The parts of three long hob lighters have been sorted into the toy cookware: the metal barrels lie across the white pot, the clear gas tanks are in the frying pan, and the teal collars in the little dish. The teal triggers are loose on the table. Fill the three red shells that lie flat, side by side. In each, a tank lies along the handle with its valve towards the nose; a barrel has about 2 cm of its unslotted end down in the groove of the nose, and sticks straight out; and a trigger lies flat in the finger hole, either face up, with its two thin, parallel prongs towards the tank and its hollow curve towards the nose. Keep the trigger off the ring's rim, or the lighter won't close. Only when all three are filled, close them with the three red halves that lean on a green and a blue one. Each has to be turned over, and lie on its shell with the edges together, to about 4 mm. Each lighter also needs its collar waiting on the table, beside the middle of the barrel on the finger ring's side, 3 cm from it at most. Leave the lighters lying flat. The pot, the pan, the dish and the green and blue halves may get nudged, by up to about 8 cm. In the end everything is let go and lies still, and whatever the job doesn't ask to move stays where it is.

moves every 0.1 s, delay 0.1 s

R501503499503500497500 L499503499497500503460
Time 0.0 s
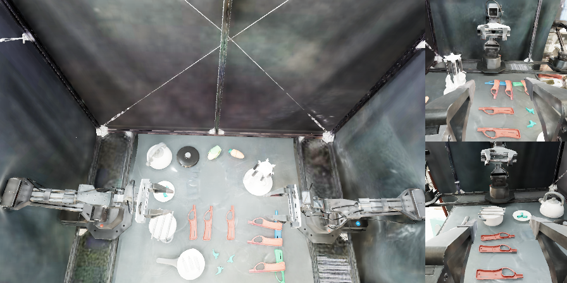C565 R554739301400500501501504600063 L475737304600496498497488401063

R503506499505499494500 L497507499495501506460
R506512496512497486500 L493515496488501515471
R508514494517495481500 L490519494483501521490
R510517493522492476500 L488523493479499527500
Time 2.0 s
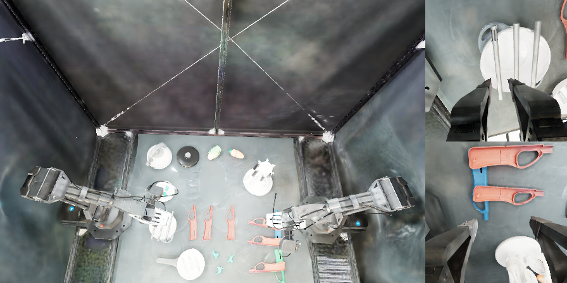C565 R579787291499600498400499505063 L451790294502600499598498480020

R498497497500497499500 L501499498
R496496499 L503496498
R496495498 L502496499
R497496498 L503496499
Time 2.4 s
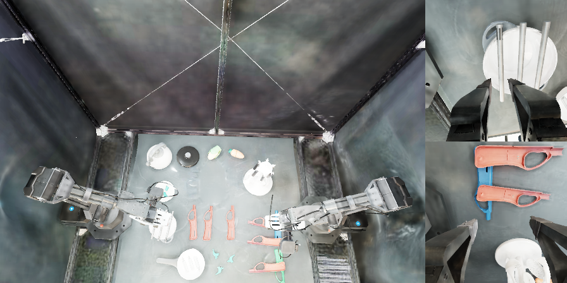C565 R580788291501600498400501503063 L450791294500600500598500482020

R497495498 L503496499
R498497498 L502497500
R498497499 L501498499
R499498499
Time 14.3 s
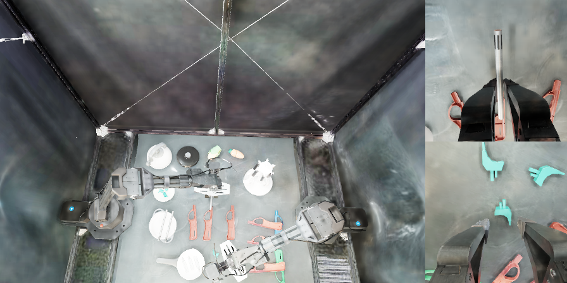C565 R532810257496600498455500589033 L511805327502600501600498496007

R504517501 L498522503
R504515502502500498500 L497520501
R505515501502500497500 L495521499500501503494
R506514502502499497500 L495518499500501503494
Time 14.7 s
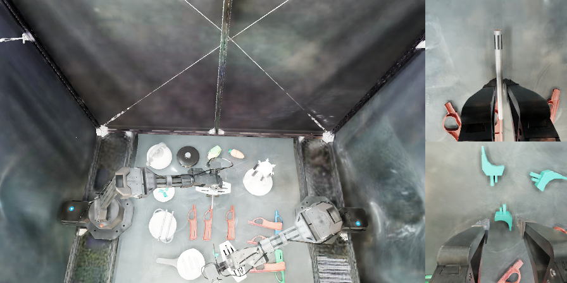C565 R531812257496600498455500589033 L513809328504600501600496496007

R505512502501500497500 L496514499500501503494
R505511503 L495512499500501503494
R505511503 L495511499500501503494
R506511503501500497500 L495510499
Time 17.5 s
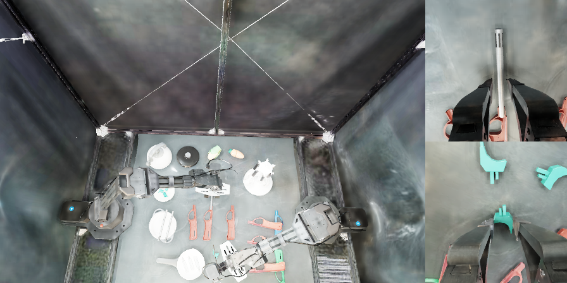C565 R534815258500600501455499589021 L510812327499600501600502495017

R484463509499493502490 L490463501500497497500
R468465525499484502490 L470466502500493498500
R454469541499478503490 L452474501500489499500
R443478554499473502490 L437483503500485499500
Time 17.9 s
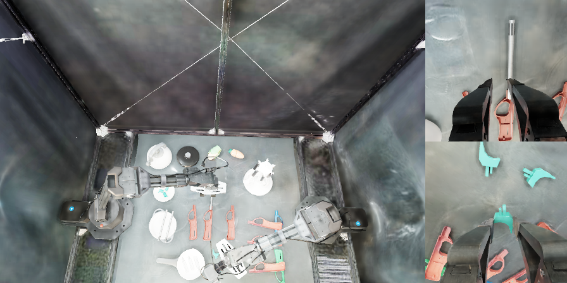C565 R526804264499600500438499578021 L501802326500600501600500501017

R440487560499469501490 L430488505501483499500
R438494561500466500490 L426495505500482499500
R438497561500465501490 L425500504500482500500
R443500557500466501490 L429504503500482500500
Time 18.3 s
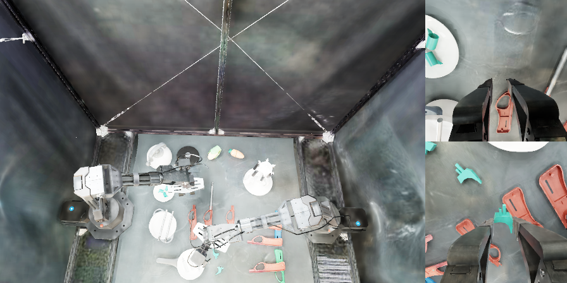C565 R506802283500600499410500543021 L477799327501600501598499521017

R447502555500468501490 L433508502500482501500
R460501541499477501490 L451509502500486500500
R472499529499486501490 L465508502500490501500
R485497514499493501490 L481506501500494501500
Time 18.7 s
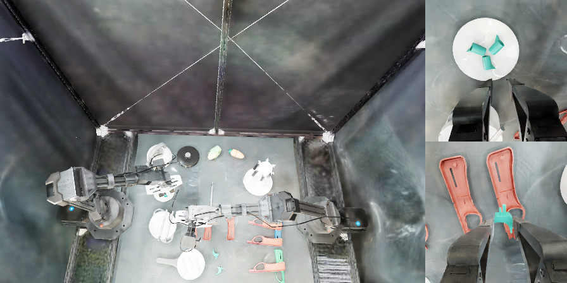C565 R492805299501600499401501512021 L459800327501600502593498537017

R493495505 L490504500500497501500
R496494501 L496504501
R497495502 L497504501
R497494502 L497504501
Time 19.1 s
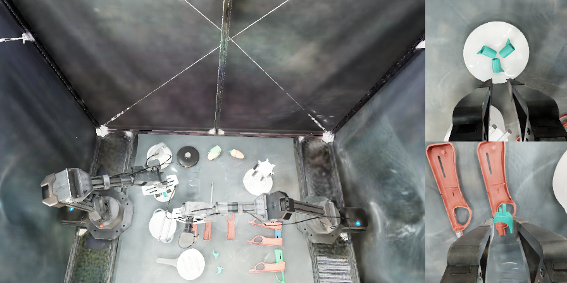C565 R491805299501600499400501509021 L457801327502600502592498538017

R497494502 L496504501
R498496502 L497503500
R499497501 L498502501
R500498502 L499502500
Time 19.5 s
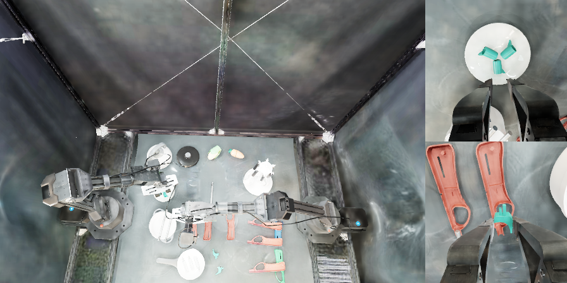C565 R490804299500600498400500509021 L457801327501600502592498539017

R500498502
R500498502
R499498501
R500498500
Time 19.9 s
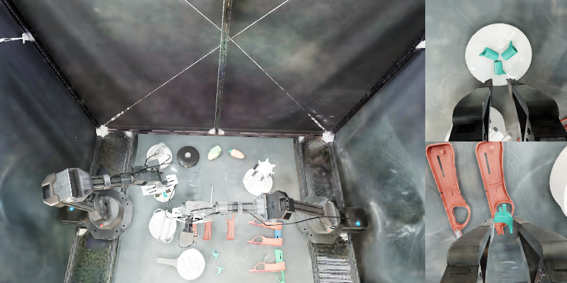C565 R490804300500600498400500509021 L456801327500600502592499540017

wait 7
R501506503 L500508499499499501500
R502513506500501500490 L499516499
R502517507 L499519499499498501500
R502517507499502499490 L499519499499497500500
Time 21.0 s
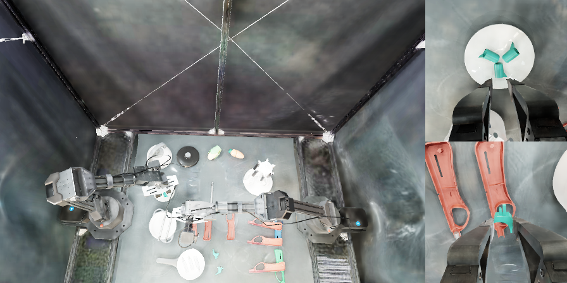C565 R490807301500600498400500510021 L456806327499600501591500540017

R501515504 L500516499
R501517502 L499514500
R502519502 L499511499
R503520501 L499509499
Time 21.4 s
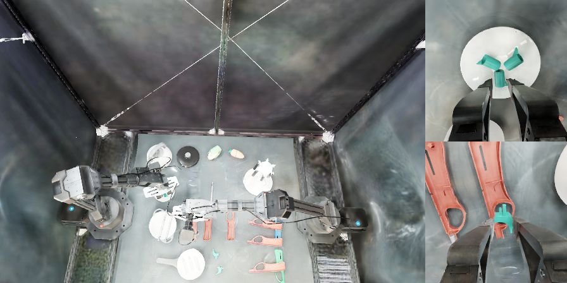C565 R490809302499600497401499511021 L456811327500600501591500542017

R503517500 L500505499
R502515500500500499490 L501502500501500500500
R502513500
R502511500
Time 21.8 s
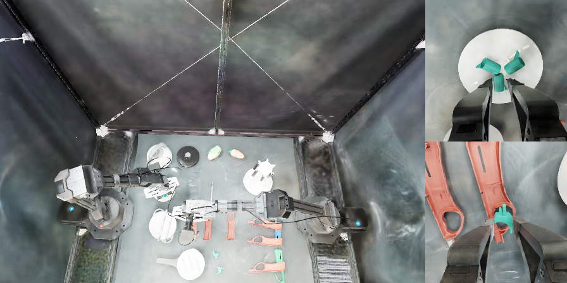C565 R490811302498600497401498511021 L457812328499600501590500543017

R503509500
R503509500
R503508500
R502507500
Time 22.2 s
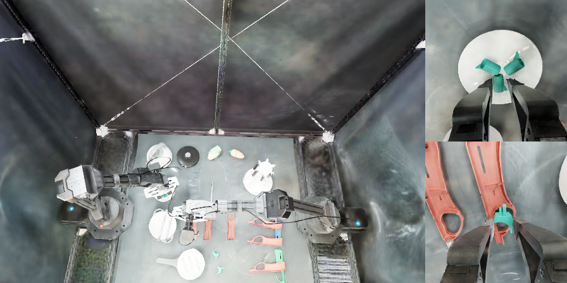C565 R490812302498600497401499511021 L457812328499600502590500543017

R502507500
R501504500
hold
hold
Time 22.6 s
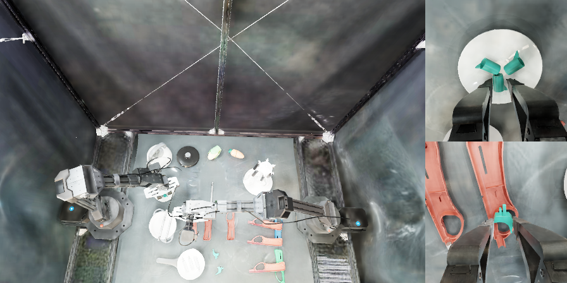C565 R490814302499600497401500511021 L457812327499600502590500543017

hold
hold
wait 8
R500499500500500500514 L500500500500500499488
R500499500500500500510 L500500500500499499488
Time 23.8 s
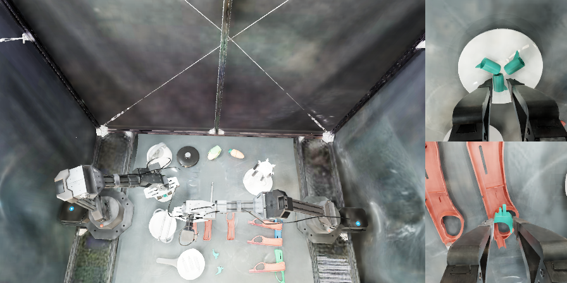C565 R490814302500600497401500511024 L457812327500600502591500543014

R500501500500500500506 L500499500499499500493
L500499500499500500493
L501499501500500500493
L501499501
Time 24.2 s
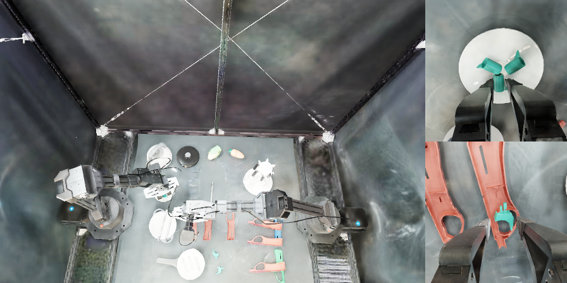C565 R490814302500600497401500511031 L456812327500600501590500543014

R500491500 L501490501
R500481501 L501481501
R504472493 L511473501500496500490
R506464487500499501500 L520469501500491502490
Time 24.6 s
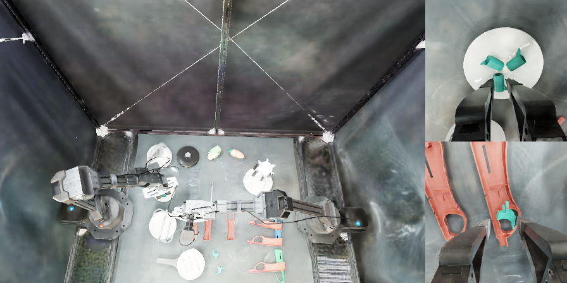C565 R492812302502600497401502511031 L456807327499600501590501544014

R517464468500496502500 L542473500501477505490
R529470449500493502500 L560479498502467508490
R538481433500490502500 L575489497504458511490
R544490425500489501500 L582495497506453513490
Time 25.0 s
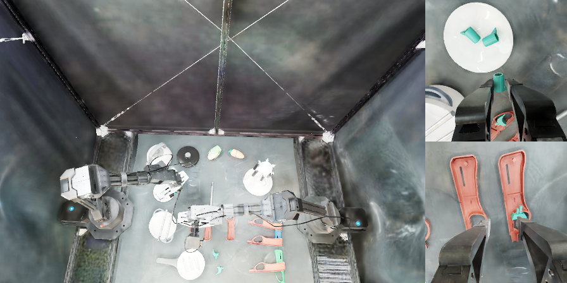C565 R500804289501600497400501505031 L474800327489599500565507576006

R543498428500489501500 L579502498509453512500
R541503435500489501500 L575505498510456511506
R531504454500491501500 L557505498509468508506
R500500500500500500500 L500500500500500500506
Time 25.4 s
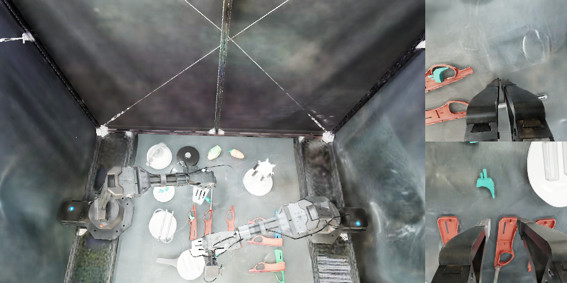C565 R514805267501600498400501492031 L499802327473596500514504599001

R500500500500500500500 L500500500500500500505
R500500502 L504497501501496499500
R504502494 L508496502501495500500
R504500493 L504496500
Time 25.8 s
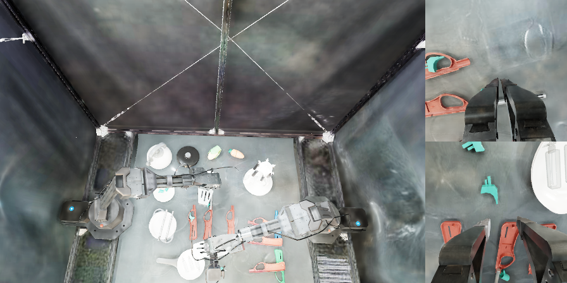C565 R513805268500600498400500493031 L499803327473596500515504599002

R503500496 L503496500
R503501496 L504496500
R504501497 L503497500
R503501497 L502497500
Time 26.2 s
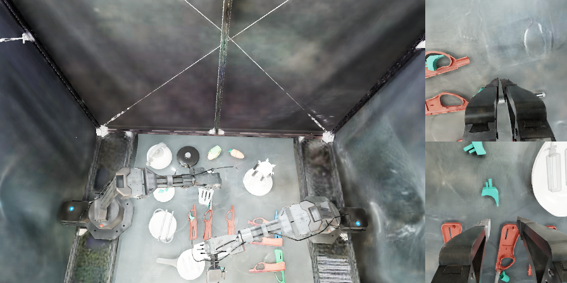C565 R513805268501600498400501493031 L499803327473596500515504599002

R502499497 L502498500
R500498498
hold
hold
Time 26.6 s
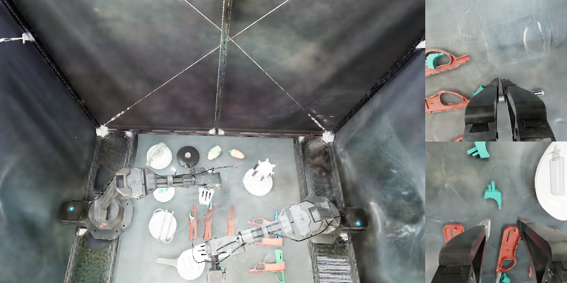C565 R514806267501600498400501492031 L500803327474596500515504599002

hold
L503498497500502497519
R500498500 L507497493500504493519
R499498500 L514496484499509486510
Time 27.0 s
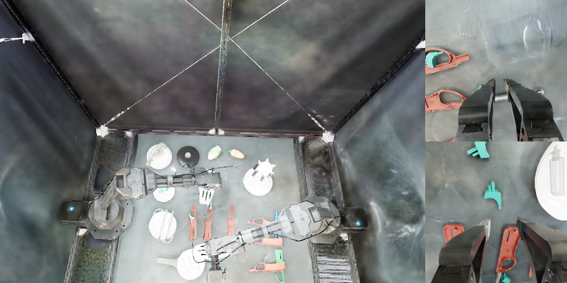C565 R514806267501600498400501492031 L501803327476597500515503599019

R499498499 L518494475499513481500
L517495475499512483500
L512498480499510487500
L505499489499506493500
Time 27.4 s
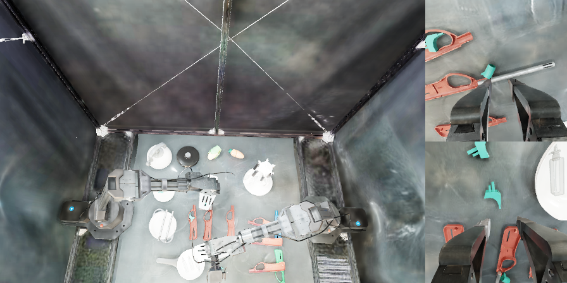C565 R514806267501600498400501492031 L507802320496600501527500596020

L500499495500503496500
L498498497
R499498501 L497498497
L498498497
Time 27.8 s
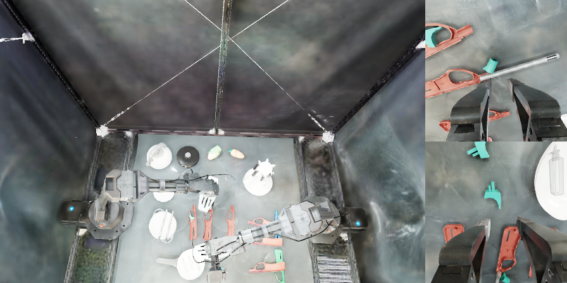C565 R514805267501600498400501492031 L508802320499600501528499596020

L498498497
L498499498
L499499499
hold
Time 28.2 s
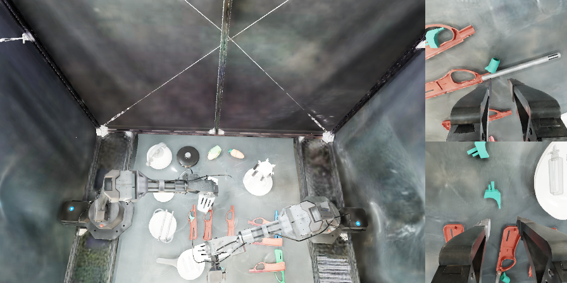C565 R514805267501600498400501492031 L507802319499600501530499596020

hold
hold
R504505496 L497507499499508502500
R507509493 L495514500499516504500
R510515491500499499500 L494519500498517506500
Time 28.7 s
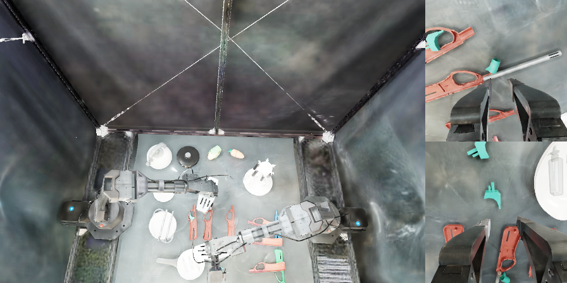C565 R514806266500600498400500492031 L507802319499600501539499592020

R511519492 L493524501498515507500
R510519494 L495523501498509505500
R508518495 L498521502499505503500
R506518498 L499518502499502503500
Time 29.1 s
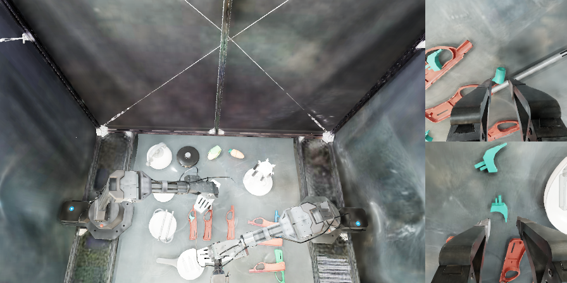C565 R516810264500600497400500491031 L506808318494600500553503585020

R505518499 L498517503500500503500
R505519500 L498513502
R505518501 L498511503
R505516500500500497500 L498509503
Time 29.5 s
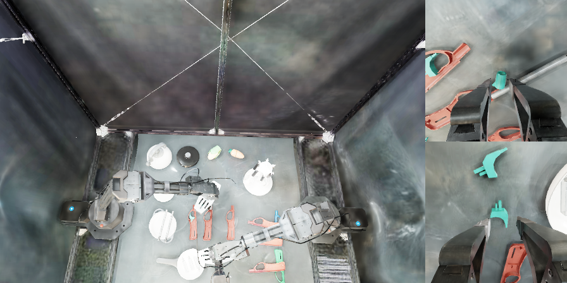C565 R516812263499600497400498491031 L506811318493600499554504584020

R504512500 L498508503
R504512501 L498507503
R504512501 L498507503
R503512501 L498507503
